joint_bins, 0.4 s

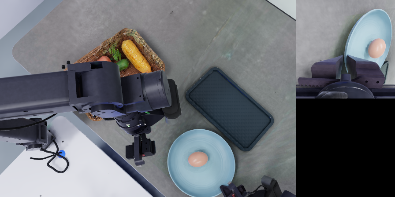R joints -2 90 41 -36 -31 9, 244 -211 35, 7 57 -82, 14 81 57, 6. L joints -42 86 85 -72 22 -1, 196 40 220, -7 -46 -89, 68 63 -38, 58. Camera 165 15 781, 19 15 -97, 65 -76 0

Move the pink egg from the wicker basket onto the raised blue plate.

127 133 124 137 128 127 0 128 128 128 128 128 127 170
